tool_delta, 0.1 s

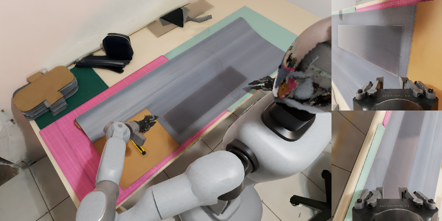R 499 962 744, -70 64 31, -59 -76 26, 31. L -50 961 519, 50 64 58, -43 77 -48, 33. Camera 1053, 0 86 51, 100 0 0

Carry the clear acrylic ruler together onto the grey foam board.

done
